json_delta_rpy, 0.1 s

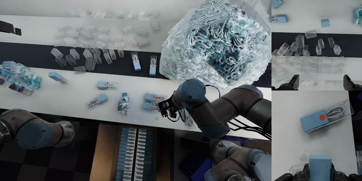R 220 -157 83, 0 0 -100, -99 13 0, 42. L 379 535 420, 48 0 -88, 0 100 0, 87. Camera 84 -8 754, 30 9 -95, 12 -99 -6

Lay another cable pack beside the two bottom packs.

{"right": {"position": {"x": -5.3, "y": 4.1, "z": 0.4}, "rotation": {"roll": 0.0, "pitch": 0.1, "yaw": 0.7}, "grip": 0.33}}
